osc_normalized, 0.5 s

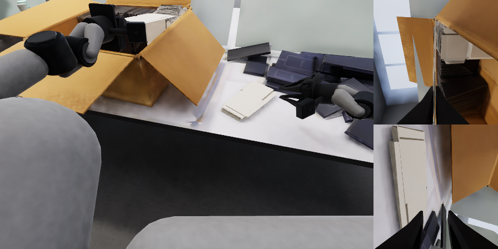R 551 -242 114, 62 67 -40, 27 30 92, 28. L 630 236 299, 94 -30 -16, -15 5 -99, 2. Base. Camera 65 61 471, 70 1 -72, 0 -100 -1

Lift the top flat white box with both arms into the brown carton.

[0.000, 0.000, 0.000, 0.000, 0.000, 0.000, 0.36, 0.062, 0.397, -0.023, 0.098, 0.192, 0.090, 1.00, 0.000, 0.000, 0.000]
